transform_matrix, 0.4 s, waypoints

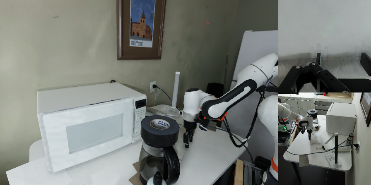R 361 -207 14, -10 1 -100, -2 100 1, 72. Camera 191 545 551, 58 -76 -30, -79 -61 4
matrix: -0.995 -0.022 -0.099 0.361 -0.024 1.000 0.011 -0.207 0.099 0.013 -0.995 0.014; gripper: 0.072

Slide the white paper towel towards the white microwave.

matrix: -0.992 -0.002 -0.124 0.363 -0.001 1.000 -0.005 -0.207 0.124 -0.005 -0.992 0.008
